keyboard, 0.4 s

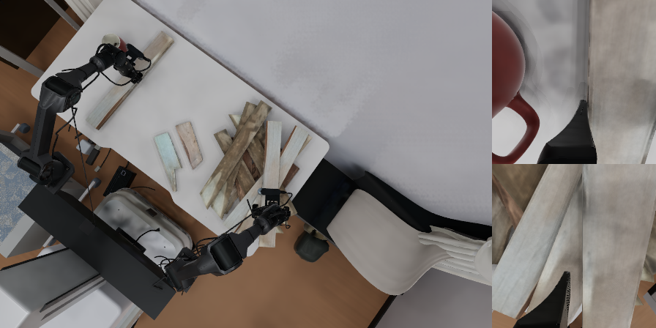R 92 1341 -78, -2 100 0, 100 2 -6, 92. L -492 1415 499, -1 100 -1, 79 0 -61, 65. Camera 1443, 0 100 8, 100 0 0

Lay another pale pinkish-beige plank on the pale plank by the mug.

R> f11 x1 L> f3 x40
